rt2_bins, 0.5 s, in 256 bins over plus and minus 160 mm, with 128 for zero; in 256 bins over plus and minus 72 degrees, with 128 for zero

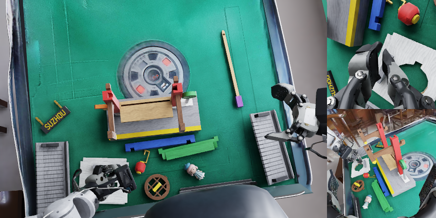R 324 -222 332, 36 93 -4, 90 -36 -26, 120. L 244 175 76, 48 -43 -76, -88 -23 -42, 0. Camera 216 33 1147, 17 -2 -98, -13 -99 0

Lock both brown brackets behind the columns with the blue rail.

0 128 128 128 128 128 128 1 165 117 112 167 103 130 255
